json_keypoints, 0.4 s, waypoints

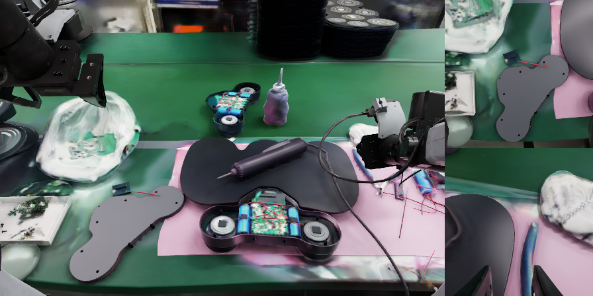R 433 -279 80, 79 13 -60, 19 -98 3, 29. L 280 263 301, 46 0 -89, 0 -100 0, 98. Camera -116 13 541, 76 4 -64, 3 -100 -3
{"right": {"points": [338.4, -295.1, 151.9, 428.2, -254.9, 78.9, 437.6, -303.3, 80.5]}, "left": {"points": [225.1, 263.9, 408.3, 279.8, 204.4, 301.7, 279.8, 322.5, 301.2]}}

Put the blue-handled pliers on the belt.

{"right": {"points": [308.4, -311.8, 125.1, 393.6, -266.8, 49.6, 404.9, -313.6, 49.9]}, "left": {"points": [225.0, 263.9, 408.4, 279.7, 204.3, 301.9, 279.8, 322.5, 301.3]}}
